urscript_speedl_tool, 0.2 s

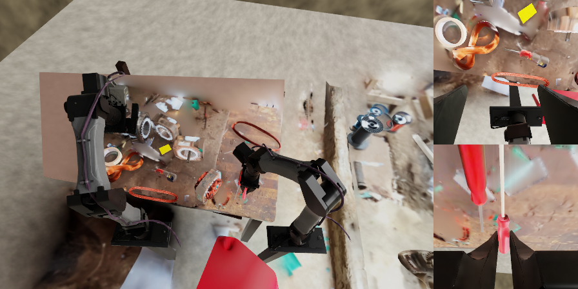R 134 944 361, -6 100 4, 97 7 -23, 14. L -325 660 473, 1 87 50, 100 1 -4, 87. Camera 982, 1 85 53, 100 -1 0

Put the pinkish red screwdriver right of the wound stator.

speedl(in_tool([-0.001, 0.001, 0.020, 0.00, 0.00, 0.00]), a=5) # right
rq_move(255) # right
speedl(in_tool([0.000, 0.000, 0.000, 0.00, 0.00, 0.00]), a=5) # left
rq_move(0) # left
